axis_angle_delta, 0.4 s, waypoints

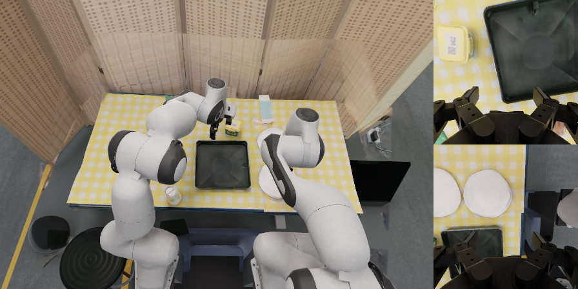R 323 -246 299, -4 1 -100, -100 -1 4, 85. L 567 27 168, -1 -1 -100, -99 16 1, 85. Camera -158 17 1255, 51 0 -86, 4 -100 3

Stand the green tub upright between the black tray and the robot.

left position: 11.4 -9.9 -6.2; rotation: 0.16 -0.09 -0.98 3.5
